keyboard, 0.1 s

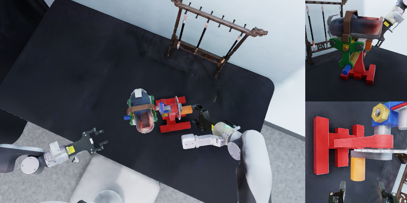R 172 886 163, -43 74 52, -13 -62 77, 56. L -198 891 74, 88 23 41, 43 -1 -90, 37. Camera 1029, 0 97 24, 100 0 0

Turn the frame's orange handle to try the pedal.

R> r2 x1
